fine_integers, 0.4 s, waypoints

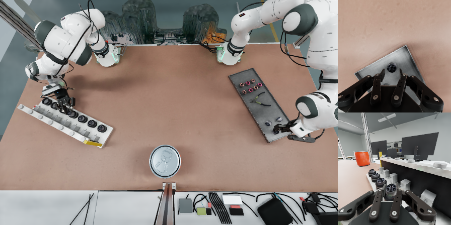R 506 -700 82, 87 44 -22, 45 -89 0, 35. L 634 755 49, -1 0 -100, -16 -99 0, 50. Camera 818 25 943, -33 -2 -94, 0 100 -2
50644,-70019,8215,-21875,-5140,-17562,3548,63384,75502,4917,31270,-2535,-84,4999

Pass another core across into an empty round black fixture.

50394,-70205,6320,-21903,-5307,-17428,0,63829,75706,2632,31284,-2524,-73,5039
